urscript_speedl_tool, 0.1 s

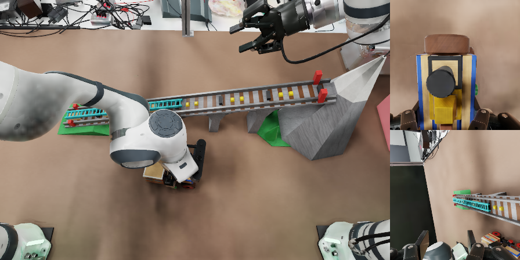R 124 433 483, -84 55 6, 53 83 -14, 58. L -50 780 230, 0 100 0, -15 0 -99, 64. Camera 847, 2 89 45, 100 -3 0

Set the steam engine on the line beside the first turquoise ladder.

speedl(in_tool([0.000, 0.000, 0.000, 0.00, 0.00, 0.00]), a=5) # right
rq_move(88) # right
speedl(in_tool([0.002, 0.004, -0.001, 0.00, 0.00, 0.00]), a=5) # left
rq_move(187) # left
